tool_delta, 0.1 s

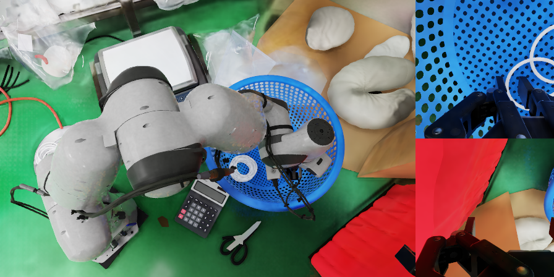R 435 652 -52, 24 90 36, -81 -2 59, 89. L 263 1002 232, 0 100 0, -6 0 100, 24. Camera 1033, 0 95 31, 100 0 0

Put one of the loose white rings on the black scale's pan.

L497500513500500500500
